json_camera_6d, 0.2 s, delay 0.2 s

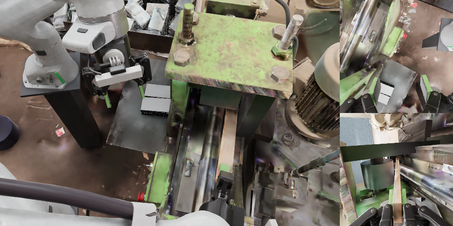R 129 140 671, 28 -55 79, -12 79 60, 13. L -104 -32 666, 11 74 66, -95 27 -15, 74. Camera 974, 0 -49 -87
{"right": {"position": [0.129, 0.140, 0.671], "rotation": [0.954, 0.256, -0.155, -0.115, 0.793, 0.598], "gripper": 0.013}, "left": {"position": [-0.104, -0.032, 0.666], "rotation": [0.295, 0.611, -0.735, -0.950, 0.273, -0.155], "gripper": 0.074}}

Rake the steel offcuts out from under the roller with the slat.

{"right": {"position": [0.129, 0.142, 0.676], "rotation": [0.953, 0.257, -0.157, -0.112, 0.786, 0.608], "gripper": 0.000}, "left": {"position": [-0.104, -0.032, 0.666], "rotation": [0.296, 0.611, -0.734, -0.949, 0.275, -0.155], "gripper": 0.075}}
